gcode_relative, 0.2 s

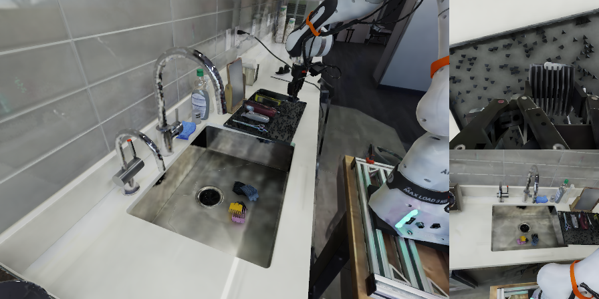R 378 -529 250, -1 1 -100, 30 95 1, 45. Camera 337 568 688, 26 -75 -60, -93 -37 5

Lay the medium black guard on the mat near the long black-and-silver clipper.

G91 G1 X-3.3 Y-25.9 Z-0.7 A-0.3 B-0.4 C3.1 S4.6
